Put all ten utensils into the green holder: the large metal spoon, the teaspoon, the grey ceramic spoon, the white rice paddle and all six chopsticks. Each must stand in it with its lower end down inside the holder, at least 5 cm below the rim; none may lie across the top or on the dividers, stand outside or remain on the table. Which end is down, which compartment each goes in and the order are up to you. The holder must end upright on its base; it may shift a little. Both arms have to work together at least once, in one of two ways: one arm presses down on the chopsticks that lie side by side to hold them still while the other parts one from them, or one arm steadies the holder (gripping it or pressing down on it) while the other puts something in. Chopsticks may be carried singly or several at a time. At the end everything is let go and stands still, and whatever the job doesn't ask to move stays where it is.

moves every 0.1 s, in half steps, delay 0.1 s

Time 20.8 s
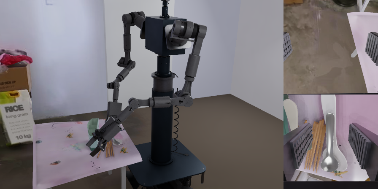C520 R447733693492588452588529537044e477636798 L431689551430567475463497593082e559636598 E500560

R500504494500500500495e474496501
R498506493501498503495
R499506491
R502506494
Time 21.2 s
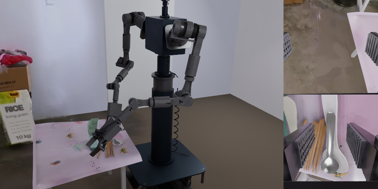C520 R447735692491588453588529538039e474636797 L431689551430567475463497593082e559636598 E500560

R500504494498500499494e484498498
R500506494500500500494e478496496
R498506493500498500495
R501504492
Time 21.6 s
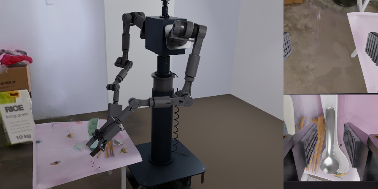C520 R447736690491587452588529537032e472636796 L431689552430567475463497593082e559636598 E500560

R500508496
R501508498
R501510498
R501508498
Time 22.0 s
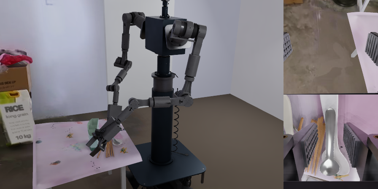C520 R447737689492587452588529538032e470635795 L431689552430567475463497593082e559636598 E500560

hold
R500502500e481496499
R500504500e478496500
R498504499
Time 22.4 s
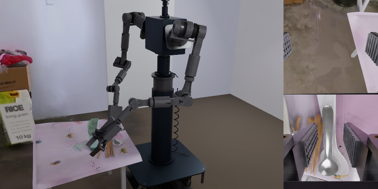C520 R448738689492587452588529538032e469635794 L431689552430567475463497593082e559636598 E500560

R498504499
R500504500
hold
R500504500
